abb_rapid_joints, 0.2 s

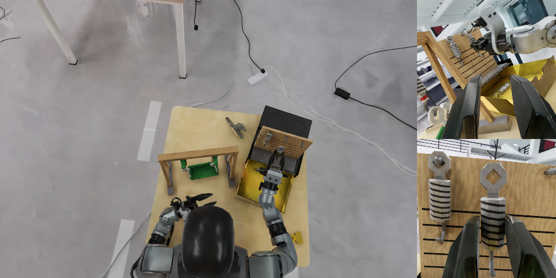R joints -23 -31 16 3 18 -18 -34, 376 -228 186, 92 -22 31, -25 -96 7, 20. L joints -5 21 -16 5 -6 -52 -43, 205 3 132, 36 -89 28, -75 -45 -49, 26. Camera 9 22 1073, 42 1 -91, 7 -100 2
T_ROB_R: MoveAbsJ [-22.6,-30.8,16.2,3.3,18.3,-18.3,-33.9], vmax, fine, tool0;
T_ROB_R: g_MoveTo 19.9;
T_ROB_L: MoveAbsJ [-4.8,21.2,-16.4,4.8,-6.0,-52.4,-42.9], vmax, fine, tool0;
T_ROB_L: g_MoveTo 25.9;

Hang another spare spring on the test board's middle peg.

T_ROB_R: MoveAbsJ [-23.9,-30.5,15.4,3.6,19.8,-18.7,-33.4], vmax, fine, tool0;
T_ROB_R: g_MoveTo 0.0;
T_ROB_L: g_MoveTo 25.6;
